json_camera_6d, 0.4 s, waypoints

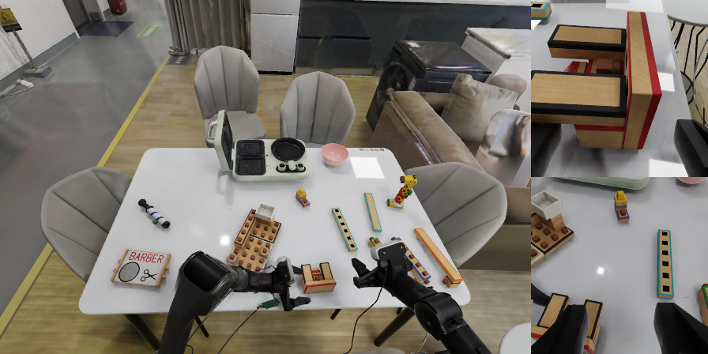R 272 223 700, -27 -16 95, 95 -21 23, 43. L 121 353 844, 89 24 39, 11 71 -69, 75. Camera 875, 2 -69 -73
{"right": {"position": [0.272, 0.223, 0.700], "rotation": [-0.159, -0.965, -0.207, 0.951, -0.206, 0.232], "gripper": 0.043}, "left": {"position": [0.121, 0.353, 0.844], "rotation": [0.444, -0.661, -0.605, 0.113, 0.711, -0.694], "gripper": 0.075}}

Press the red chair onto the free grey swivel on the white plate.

{"right": {"position": [0.272, 0.223, 0.700], "rotation": [-0.158, -0.965, -0.207, 0.951, -0.206, 0.232], "gripper": 0.044}, "left": {"position": [0.125, 0.354, 0.850], "rotation": [0.453, -0.651, -0.609, 0.112, 0.719, -0.686], "gripper": 0.035}}
